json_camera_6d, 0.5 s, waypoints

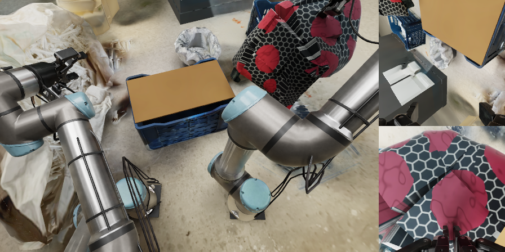R 421 -356 654, -12 11 99, -51 85 -16, 9. L -355 -200 684, 36 -48 80, -60 54 59, 88. Camera 1038, -2 -48 -88
{"right": {"position": [0.421, -0.356, 0.654], "rotation": [0.854, 0.519, 0.048, -0.506, 0.847, -0.162], "gripper": 0.009}, "left": {"position": [-0.355, -0.200, 0.684], "rotation": [0.712, 0.697, 0.092, -0.602, 0.537, 0.591], "gripper": 0.088}}

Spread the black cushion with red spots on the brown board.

{"right": {"position": [0.225, -0.406, 0.695], "rotation": [0.869, 0.494, -0.010, -0.489, 0.859, -0.153], "gripper": 0.000}, "left": {"position": [-0.355, -0.200, 0.684], "rotation": [0.711, 0.697, 0.093, -0.603, 0.537, 0.590], "gripper": 0.087}}
